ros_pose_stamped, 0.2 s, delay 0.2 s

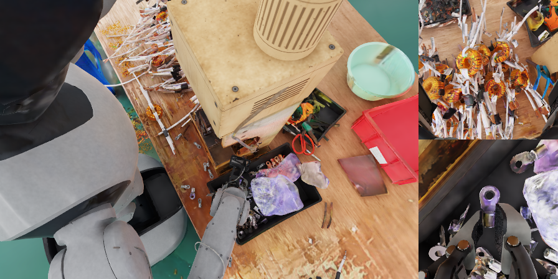R 353 -190 41, 40 27 -87, 68 -73 8, 12. L 461 347 411, 81 -22 -55, -26 -96 0, 121. Camera 180 -269 996, 16 29 -94, 88 -48 0
right_pose: {position: {x: 0.3529, y: -0.1899, z: 0.0405}, orientation: {x: -0.897, y: -0.363, z: -0.245, w: 0.053}}
right_gripper: {position: 0.0123}
left_pose: {position: {x: 0.4611, y: 0.3473, z: 0.4109}, orientation: {x: 0.872, y: -0.119, z: 0.471, w: 0.061}}
left_gripper: {position: 0.1206}

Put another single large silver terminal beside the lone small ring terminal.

right_pose: {position: {x: 0.3413, y: -0.2008, z: 0.0968}, orientation: {x: -0.897, y: -0.364, z: -0.247, w: 0.050}}
right_gripper: {position: 0.0000}
